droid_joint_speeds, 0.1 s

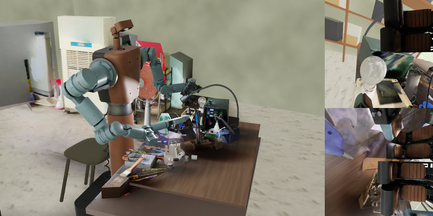R joints 125 -103 2 42 -112 -33 -49, 372 94 24, 28 -6 -96, -85 -48 -22, 0, tips -68 -88 89, -68 -96 101, -41 -91 85, -14 -82 62, 5 -92 53. L joints -92 -63 -136 66 -111 -131 -33, 366 419 144, 80 2 -60, 32 -86 40, 147, tips -81 47 121, -118 210 87, -92 222 82, -12 82 61, 8 92 53. Camera 862 -1613 842, -32 88 -34, 94 34 0

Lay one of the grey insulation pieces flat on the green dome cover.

[0.33, 0.56, -0.13, 0.94, -0.11, 0.58, 0.31, 1.00, 0.000, 0.000, 0.000, 0.000, 0.000, 0.000, 0.000, 0.000, 0.000, 0.000, 0.000, 0.000, 0.000, 0.000, 0.000, 0.00, 0.00, 0.00, 0.00, 0.00, 0.00, 0.00, 0.00, 0.000, 0.000, 0.000, 0.000, 0.000, 0.000, 0.000, 0.000, 0.000, 0.000, 0.000, 0.000, 0.000, 0.000, 0.000]
